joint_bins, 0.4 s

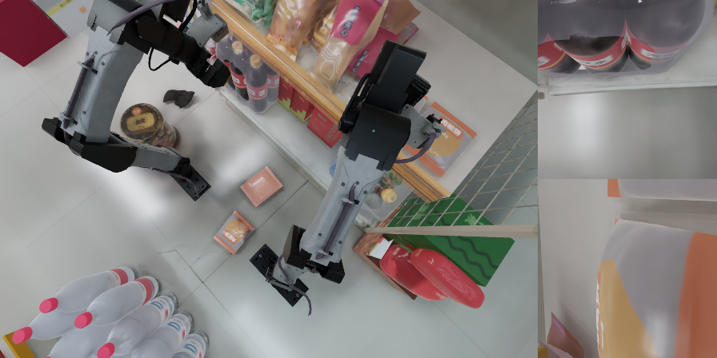R joints 25 114 143 -69 30 102, 470 -125 513, 81 -16 -56, -57 -6 -82, 61. L joints 12 76 98 -83 7 12, 276 291 435, 50 -1 -87, -2 -100 -1, 94. Camera 83 -112 939, 16 15 -98, 71 -70 1

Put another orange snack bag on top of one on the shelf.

151 103 117 103 145 147 168 128 128 128 128 128 128 255
